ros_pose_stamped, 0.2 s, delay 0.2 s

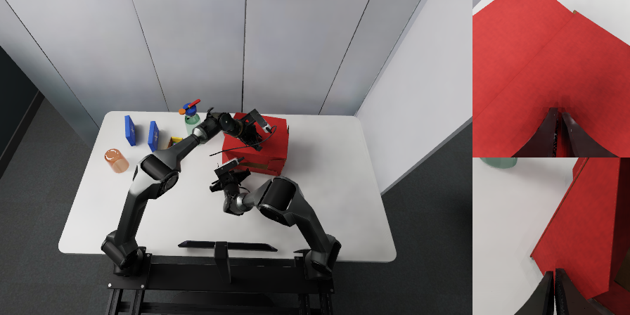R 340 -2 46, 85 13 -51, 32 -89 32, 0. L 419 -117 156, 23 -61 -75, -85 -51 15, 0. Camera -158 -40 978, 51 1 -86, 2 -100 0
right_pose: {position: {x: 0.3397, y: -0.0021, z: 0.0460}, orientation: {x: 0.839, y: 0.227, z: 0.492, w: 0.058}}
right_gripper: {position: 0.0000}
left_pose: {position: {x: 0.4193, y: -0.1174, z: 0.1563}, orientation: {x: 0.827, y: -0.439, z: 0.264, w: 0.231}}
left_gripper: {position: 0.0000}

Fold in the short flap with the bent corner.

right_pose: {position: {x: 0.3653, y: -0.0206, z: 0.0444}, orientation: {x: 0.846, y: 0.195, z: 0.492, w: 0.065}}
left_pose: {position: {x: 0.4186, y: -0.1164, z: 0.1539}, orientation: {x: 0.829, y: -0.439, z: 0.260, w: 0.232}}
